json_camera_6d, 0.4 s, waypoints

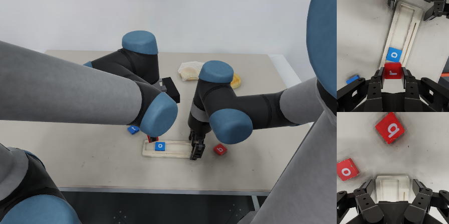R 79 113 711, -12 72 69, -3 69 -72, 70. L -50 63 676, 4 76 65, 26 62 -74, 29. Camera 593, 1 -72 -70
{"right": {"position": [0.079, 0.113, 0.711], "rotation": [0.993, 0.107, 0.060, -0.031, 0.691, -0.722], "gripper": 0.070}, "left": {"position": [-0.050, 0.063, 0.676], "rotation": [0.964, -0.203, 0.170, 0.261, 0.622, -0.738], "gripper": 0.029}}

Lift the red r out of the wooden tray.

{"right": {"position": [0.075, 0.084, 0.684], "rotation": [0.984, 0.146, 0.099, -0.030, 0.692, -0.722], "gripper": 0.050}, "left": {"position": [-0.028, 0.056, 0.670], "rotation": [0.524, -0.633, 0.570, 0.817, 0.183, -0.548], "gripper": 0.000}}
